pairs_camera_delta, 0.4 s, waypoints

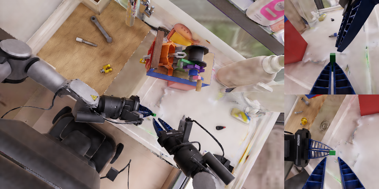R 63 115 675, -49 -58 65, 78 5 63, 26. L 31 80 706, 84 18 51, -26 96 11, 4. Camera 743, 15 -8 -98

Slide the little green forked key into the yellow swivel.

R: position x=-1 y=+1 z=+5 rotation rx=+1.7 ry=-1.4 rz=-2.9 grip=+1 | L: position x=+1 y=+0 z=-1 rotation rx=+28.0 ry=+5.9 rz=+17.2 grip=-4
